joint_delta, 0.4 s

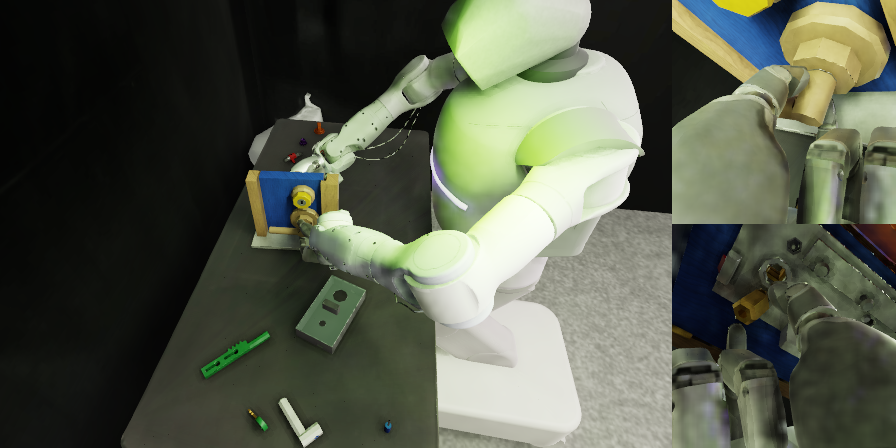R joints 58 -38 4 63 -51 -3 28, 511 -82 80, -1 94 -35, -98 6 19, 34, tips -52 -68 200, -49 -110 198, -29 -73 101, -9 -76 96, 11 -84 87. L joints 80 -40 -17 85 44 -23 -15, 491 21 82, 37 -92 -12, -15 6 -99, 16, tips -42 84 192, -44 113 194, -23 80 98, -2 81 92, 15 86 84. Camera 364 727 826, 4 -70 -72, -100 -5 0

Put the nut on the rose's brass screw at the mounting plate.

R482509523489455477522502t500500500i500500500 L500500500500500500500484t500500500i500499500m500500500
